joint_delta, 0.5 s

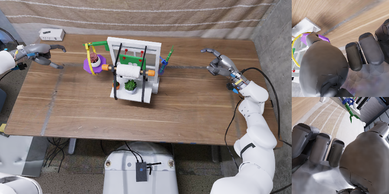R joints -10 -48 -67 -33 91 45 70, 599 -306 273, -9 98 16, -97 -12 20, 92, tips -46 -115 235, -51 -220 236, -14 -149 135, 6 -152 126, 27 -155 120. L joints -48 68 133 -61 -21 -35 -8, 640 393 213, 3 -44 -90, 99 11 -3, 89, tips -55 119 234, -59 220 232, -9 138 133, 10 140 129, 36 142 125. Camera 72 -47 947, 45 1 -89, 2 -100 0

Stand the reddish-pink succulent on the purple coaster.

done
